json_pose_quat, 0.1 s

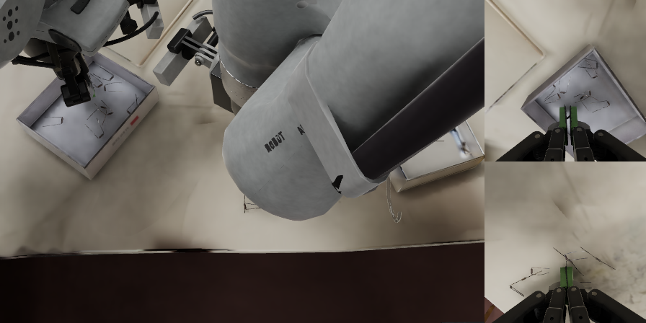R 281 -16 12, 0 0 -100, 86 -52 0, 1. L 354 202 32, 0 0 -100, -96 -29 0, 6. Camera -14 2 689, 38 1 -93, -1 -100 -2
{"right": {"position": [0.281, -0.016, 0.012], "rotation": [0.001, -0.870, -0.492, 0.000], "gripper": 0.001}, "left": {"position": [0.354, 0.202, 0.032], "rotation": [0.001, 0.803, -0.596, -0.001], "gripper": 0.006}}

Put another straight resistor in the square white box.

{"right": {"position": [0.280, -0.021, 0.037], "rotation": [0.000, -0.871, -0.492, 0.002], "gripper": 0.000}, "left": {"position": [0.354, 0.201, 0.032], "rotation": [0.001, 0.802, -0.597, -0.001], "gripper": 0.021}}
